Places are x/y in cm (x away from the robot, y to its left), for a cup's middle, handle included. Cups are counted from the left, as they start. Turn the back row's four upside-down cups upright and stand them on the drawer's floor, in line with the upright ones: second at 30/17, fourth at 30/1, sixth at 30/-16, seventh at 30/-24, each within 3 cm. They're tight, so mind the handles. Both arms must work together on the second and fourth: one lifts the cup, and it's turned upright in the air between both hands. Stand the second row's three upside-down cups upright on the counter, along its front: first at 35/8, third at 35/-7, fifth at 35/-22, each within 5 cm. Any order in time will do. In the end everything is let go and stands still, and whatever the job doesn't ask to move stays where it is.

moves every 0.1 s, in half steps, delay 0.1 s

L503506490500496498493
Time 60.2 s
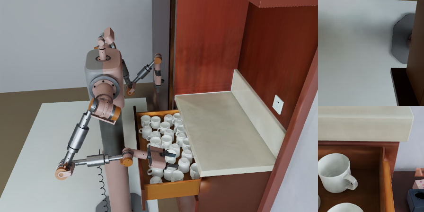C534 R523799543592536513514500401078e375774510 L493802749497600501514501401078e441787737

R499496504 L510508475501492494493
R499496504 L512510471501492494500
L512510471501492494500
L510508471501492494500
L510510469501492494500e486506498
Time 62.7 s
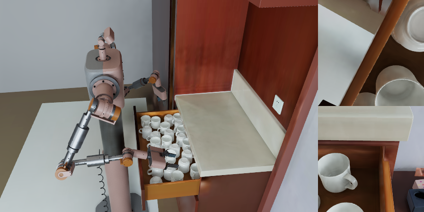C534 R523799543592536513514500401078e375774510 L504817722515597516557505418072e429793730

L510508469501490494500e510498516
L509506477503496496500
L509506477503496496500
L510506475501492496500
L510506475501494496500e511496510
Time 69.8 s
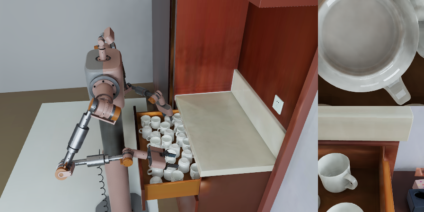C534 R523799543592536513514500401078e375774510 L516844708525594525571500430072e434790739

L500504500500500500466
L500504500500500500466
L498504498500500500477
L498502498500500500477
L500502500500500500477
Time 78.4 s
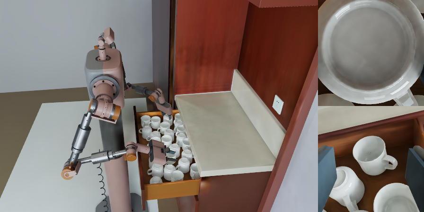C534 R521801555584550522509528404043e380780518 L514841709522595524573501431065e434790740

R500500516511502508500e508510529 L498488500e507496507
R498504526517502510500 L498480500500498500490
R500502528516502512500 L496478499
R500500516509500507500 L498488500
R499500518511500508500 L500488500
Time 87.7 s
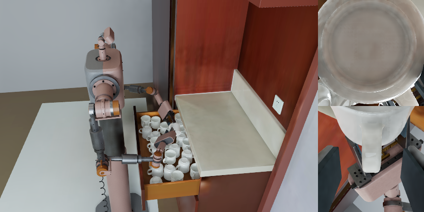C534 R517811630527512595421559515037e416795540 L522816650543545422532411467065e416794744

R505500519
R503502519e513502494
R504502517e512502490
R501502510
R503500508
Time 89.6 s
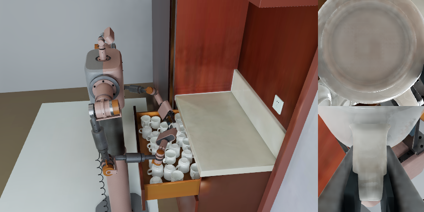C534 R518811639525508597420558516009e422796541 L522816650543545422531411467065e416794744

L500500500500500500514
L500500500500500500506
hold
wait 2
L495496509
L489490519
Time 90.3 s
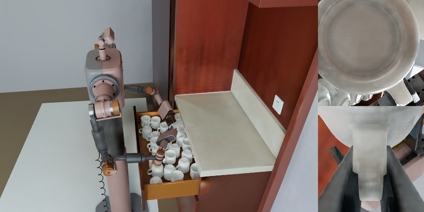C534 R519812638526509596420558516009e422796541 L522815650543544421531411467079e416794744

L488488525
L489490523
L489490523503502496500
Re504500486 L486492524503506494500
Re504502484 L486492526503506494500
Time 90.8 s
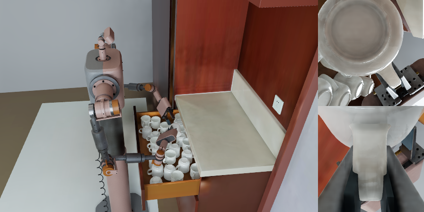C534 R519812638526509596420558516009e422796541 L520812655543544421529410466079e414793749

L488492527505504497500
L488492525505504497500
R495490505493494491492 L491500519507512491500
R490480511486490482492 L494506515512518486500
R493480509488490482492 L498508512512514488500
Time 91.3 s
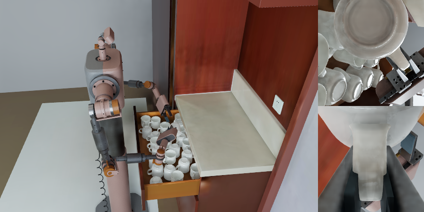C534 R518810639524511597422562512009e423796539 L517810661540545420520411459079e414791757

R495480509488490482492 L499508508512514488500
R494478511485490480492 L497510508512518484500
R495480509486492482492 L499510508510516487500
R494480511489490480492 L499512508512516490500
R494478511485488478492 L499512508514518484500
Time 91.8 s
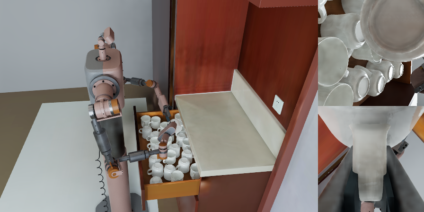C534 R517805641518519597433574497009e429796535 L516813663534549420502414448079e420787764

R495480509488492482492 L499508506512514488500
R497480510489490480492 L497510506512514488500
R496478514485488476492 L497512508514520484500
R501482510489492480492 L499510508510514489500
R503482510487492480492 L501508508510514487500
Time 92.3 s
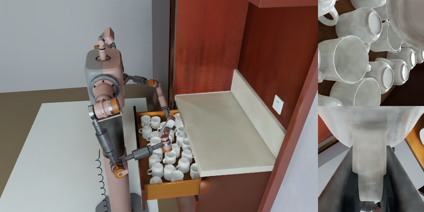C534 R515800644512528595449584482009e437796533 L516815665528554421482422440079e426784768

R502480512483490475492 L497512508515520482500
R503482510490492482492 L499508506512514490500
R505484511488492482492 L499506504507510493500
R508482513483490475492 L499508506510512489500
R505486511489492480492 L499506504507508493500
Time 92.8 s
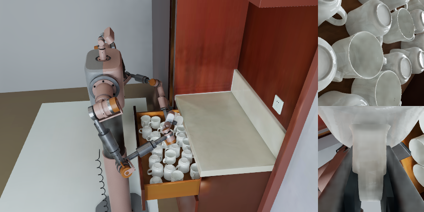C534 R516796647511538592467588467009e445795532 L515817666524559423465431437079e430781771

R508486511488494482492 L499506504507510493500
R512486516485490478492 L499508506510512489500
R508486513490492482492 L499504504505508493500e504500499
R510488512488494482492 L499504504505508493500
R514490514483492477492 L499508504510512489500
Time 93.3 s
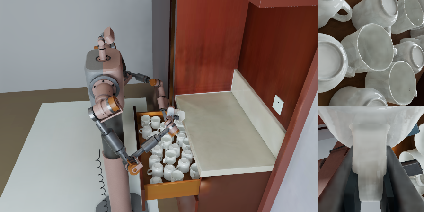C534 R519793650512547587485588455009e456793534 L515819667521562425454438436079e432780772

R510488514488492482492 L499506504507510493500
R512488512488492482492 L499506504507508493500
R518490515483492477492 L499508506508510489500
R514490514486494482492 L497506504507510493500
R514490514486492482492 L499506504507510493500
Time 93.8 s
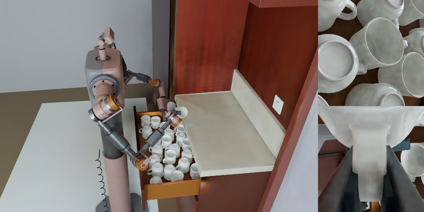C534 R523790653516556581504582443009e466789537 L514821668520565427443447437079e434778773

R518492515483492479492 L499506504508512489500
R516492512486494482492 L499506504507508493500
R516494514486492482492 L499506506507508493500
R520494515482492481492 L499506506507512491500
R518494515484494484492 L499506504507510493500
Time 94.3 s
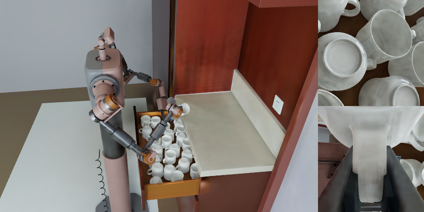C534 R528788656521565574520571432009e476784541 L514822669518568429433456440079e437777774

R518496515484494484492 L499506504507508493500
R522498515480492481492 L499506506508510489500
R518496513484492484492 L499506504507510491500
R518496513484492484492 L499506504507510493500e499506492
R522498515480492483492 L499506506507510491500e497508490
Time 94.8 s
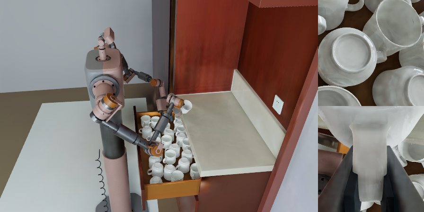C534 R533787659526572564534556424009e485777547 L514824671517572433425465444079e439775774

R518498515482494485492 L499506504507508493500
R520498513482492485492 L500506502507510491500
R522500515480490483492 L499506504508512489500
R520500513484494486492 L499506504507508493500
R520500513482494485492 L499506504507508493500e497508490
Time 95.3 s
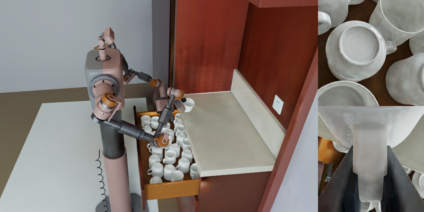C534 R538787663532578553546536419009e493769554 L514826672517575436418475449079e439776774

R524500514478490483492 L499506504508512489500e495510489
R520498513482492485492 L502504502505508493500
R518500513484492488492 L499504504507508493500
R522502513482492485492e505482533 L499506506507510491500
R522502513484492486492e499486534 L497506504507510493500e495508489
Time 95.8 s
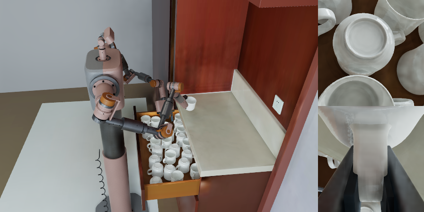C534 R544787666540582542556515418009e498762561 L513827673517578440412485455079e439776772

R511502510491496493492 L500502502505506497500e492512485
R509508505496498497492 L502500500503502496500
R512514504496498497492 L500502500503502496500
R512516502496498497492 L500504502503504496500
R510514501496498497492e489508508 L500502502503504496500
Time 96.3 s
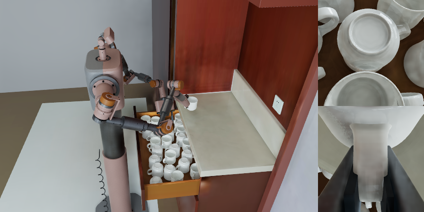C534 R547788667543582537559506420009e498760566 L514828674518579442409491459079e439778771

R510514501496498497492e488508512 L500502502503504496500
R507512505496498497492 Le493510489
R510512503 L500502502502502498500e492512487
R508510503498500498492
R508508501498500498492 L500502500502502498500
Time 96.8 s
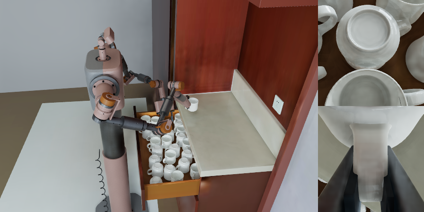C534 R549791668544583535560502420009e496760568 L513829674518580443408494462079e438778770

R506508501
R504508501 L500500500501504496500
R504508501e490510503 L500502500
R504508499e490510503 L500502502502502498500
R502508500 L500502502504502499500
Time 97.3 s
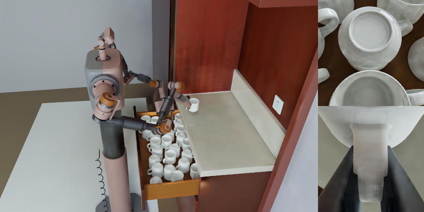C534 R550792668545583535560501420009e496761569 L514828674519580443407496464079e438779770

R502508500 L500502502503504496500e495508489
R502508498 Le493508489
R502506498
R502506500 L500502500502502498500
R504506501
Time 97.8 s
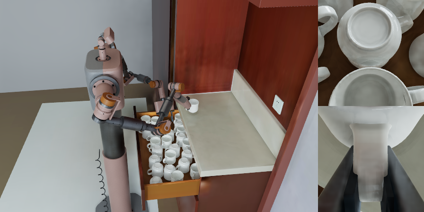C534 R550794669544583535560501420009e495762569 L513829675519581444406498465079e437779769

R504508499 L502502502502502498500
R502508498 L500502502503504496500
R502508498498498498492
R502508500 L500502502502502498500
R504506501
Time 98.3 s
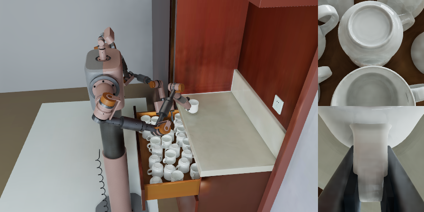C534 R550795669544583535561501421009e494762569 L513829675519581445406500467079e437780769

R504504499 Le497506492
R502504498 Le497506492
hold
hold
hold
hold
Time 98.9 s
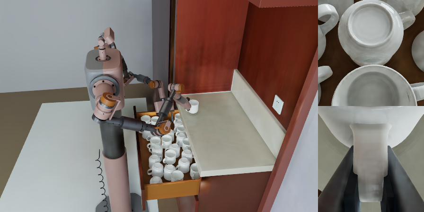C534 R550796669544583535561500421009e494762569 L513829675519582445405500468079e437780768

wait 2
L503510494
L504522488
L504526486
L502520488
L502520488502502500500
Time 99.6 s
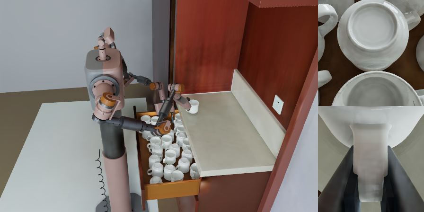C534 R550796669545583535561500421009e494762569 L514833673519582445405501468079e437781766

L504524486
L506524487e494514475
L504524486e492514475
L502526484
L501518490
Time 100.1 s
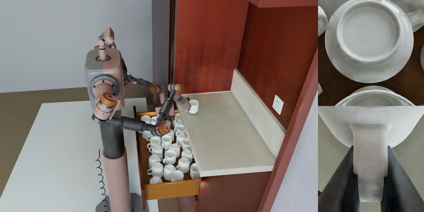C534 R550796669545583535561500421009e494762569 L515839670519582446405501469079e437783761

L503516490
L504520486
L504520488
L504520488
L504520486
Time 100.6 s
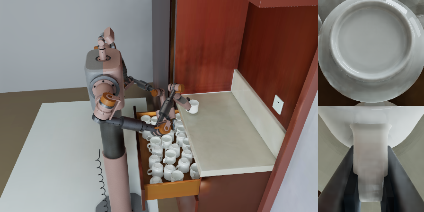C534 R550796669545583535561500421009e494762569 L516844667519582446405501469079e437785757

L501512490
L501512492e494508483
L503516490e495508481
L503510492
hold
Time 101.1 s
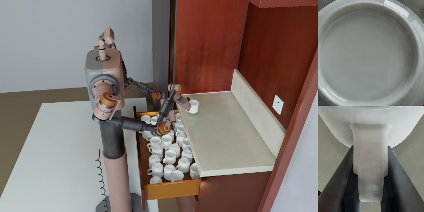C534 R550796669545583535561500421009e494762569 L516848664518582446405501469079e437786754

hold
L500500500500500500466
L500500500500500500466
L500500500498500500472
L500500500498500500472
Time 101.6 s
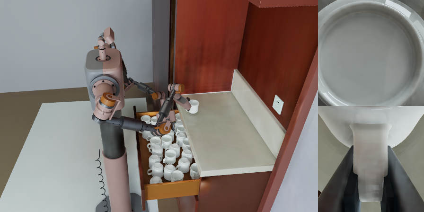C534 R550796669545583535561500421009e494762569 L517848664518582446405501469075e437786753

L500500502500500500472
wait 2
L500484498500508500490
L502468498500518502490
L504456501498522502490
L506450499498524502490
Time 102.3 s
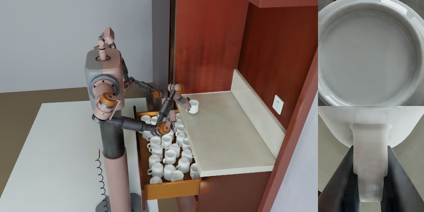C534 R550796669545583535561500421009e494762569 L516845664512582444402500478075e440784754

L504470499498514502490
L506488501e503500496
Le495504495
hold
hold
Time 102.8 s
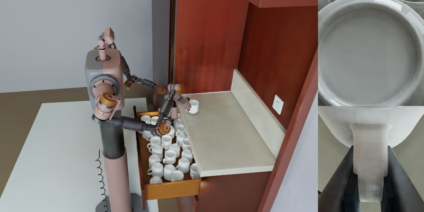C534 R550796669545582535561500421009e494762569 L517840665507582443401499486075e445781756

R500500500500500500517
R500500500500500500517
R500500500500500500506
hold
hold
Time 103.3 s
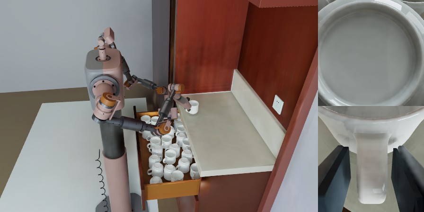C534 R550796669545582535561500421025e494762569 L517840664507582443401499486075e445781756

hold
R495490495
R489480490
R489480490
R489480490
R487478490502502502500
R487476490
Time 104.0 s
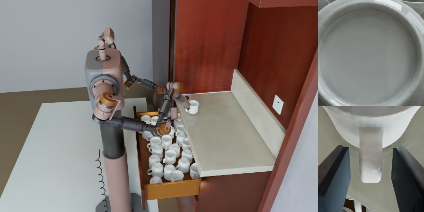C534 R548791667545582535561500421025e495762568 L517840664507582443401499486075e445781756

R493484495
R491486491503504505517
R486484486505506511517
R484484484504508513500
R486484484505508511500e492508501
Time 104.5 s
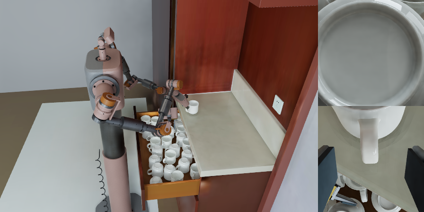C534 R545786664542583535558505419042e495762567 L517840664507582443401499486075e445781756

R488494482510512518500
R488502482514518526500
R488506482514518528500 L500488500
R490506482512516526500 L500476498500502500490
R494504487509512520500 L502478500
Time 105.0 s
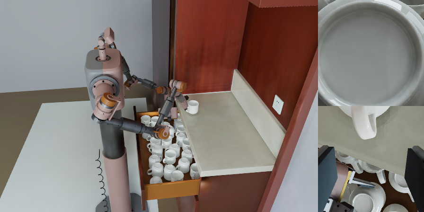C534 R542785660530587539544524413042e493765566 L516838664507582443401499487075e445781756

R494504487508512517500 L502478500498500498490
R492506487509514520500e502504484 L500474500
R492506487509514520500e505504480 L500474502
R494506485509514520500 L500474502500494500490
R492504485511514522500 L500472502500490500490
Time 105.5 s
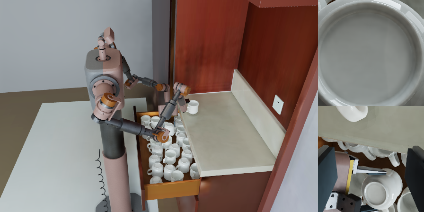C534 R540786656520588544527538411042e492767563 L517831663508581442401499486075e446780757

R492504487509512520500 L500476502500494498490
R494504487509512520500 L500476500498490500490
R492506487509514522500e501508480 L500474500498484500490
R494506487509514520500e501506476 L498476500498486500490
R494506483509514520500 L500474498494484501490
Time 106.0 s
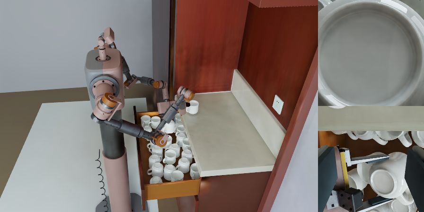C534 R538787653509586550507549413042e491769561 L517824663514580442403499475075e444781757

R490506482513516524500 L500474498490480503490e471520488
R492504487510512518500 L500482498492486503490e475516488
R492506485509514522500 L501486494485488504490
R490506482512518528500e492514475 L503486490477484507490
R491506480514520530500e488518470 L505486491473482508490
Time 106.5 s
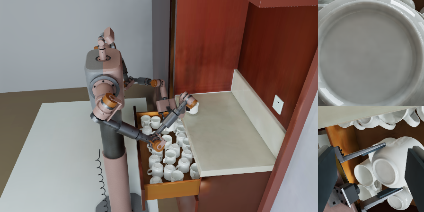C534 R535788649499582558484557419042e487773557 L517819663521574436408493462075e437785756

R489508478514520528500 L505488491471482508490
R489506478516520529500 L505488491471482506490
R489508478516520531500 L505488493471484506490
R489508478514520530500 L505488491471484508490
R489506480514520530500 L505488491473482508490
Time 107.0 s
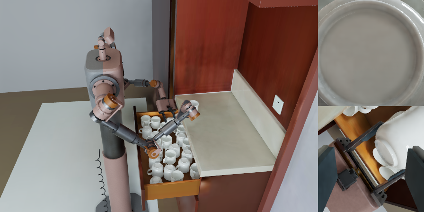C534 R532790643490572569454558433042e482779552 L519815660528557422416476452075e426789754

R489506480514520530500e473522476 L505488491473482508490
R489508480516520531500e469522473 L505486491471482508490
R491508478514520528500 L505488491471484508490
R491506478514520528500 L505488493473484508490
R494504487510512518500 L503494496483490504490e473510474
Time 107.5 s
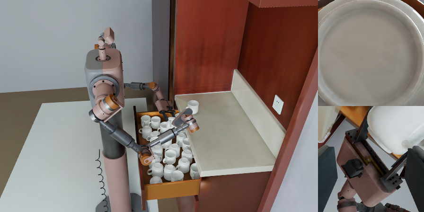C534 R529792638486558580427549451042e474784547 L520812657538537415426457448075e416793749

R493504489508510515500 L503494494485492504490e476508472
R494504487509512520500 L505492493481488507490
R494504487510512518500 L503492494481488505490
R494504487508512517500 L503494494483490504490
R494506487508512517500 L503494494483490504490
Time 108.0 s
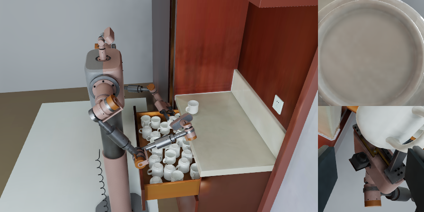C534 R528793635486549586415539464042e467788546 L522809655545525414433446449075e409795743

R493504489508510515500 L503494494485492504490
R495504491506510513500 L501496496487494504490
R495502493506508513500e484508486 L503494496487492504490
R495502493507508511500e486506484 L503494496487492504490
R497504492505508511500 L501496496490494503490
